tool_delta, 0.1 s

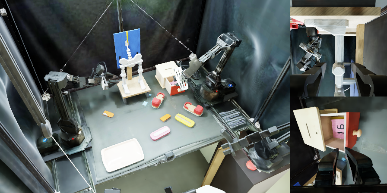R 202 1022 1089, -14 82 55, 28 56 -78, 13. L -189 981 1076, 91 21 35, -35 0 94, 44. Camera 1153, 0 73 68, 100 0 0

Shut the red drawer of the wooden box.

R492532496504495499487 L500500500500500500500
